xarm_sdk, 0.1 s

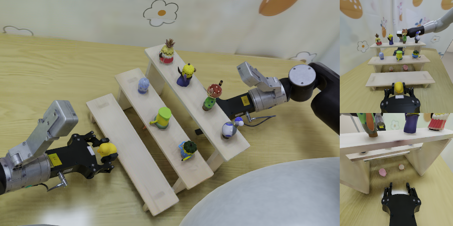R 413 -85 34, -8 87 -48, 100 9 1, 51. L 318 146 76, 39 -83 -40, -91 -42 0, 30. Camera 4 202 701, 52 -26 -81, -15 -96 22
right.set_servo_cartesian([412.8, -84.9, 34.4, 179.4, -61.1, 95.7])
right.set_gripper_position(630)
left.set_servo_cartesian([317.9, 145.5, 76.3, 179.4, -66.7, -64.4])
left.set_gripper_position(370)

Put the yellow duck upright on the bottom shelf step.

right.set_servo_cartesian([412.8, -85.0, 34.3, 179.4, -61.1, 95.7])
right.set_gripper_position(625)
left.set_servo_cartesian([353.4, 144.3, 85.0, 180.1, -66.8, -65.2])
left.set_gripper_position(0)
